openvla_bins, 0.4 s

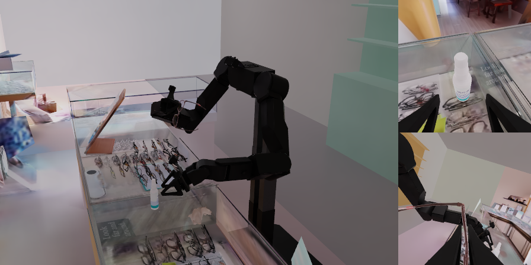R -93 -126 1871, 54 -3 -84, -83 -17 -53, 8. L -132 214 1537, -88 46 10, -7 -33 94, 60. Base. Camera 1010, 0 -94 -34

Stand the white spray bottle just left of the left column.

128 128 128 128 128 128 0 112 138 129 131 129 126 141 128 128 128
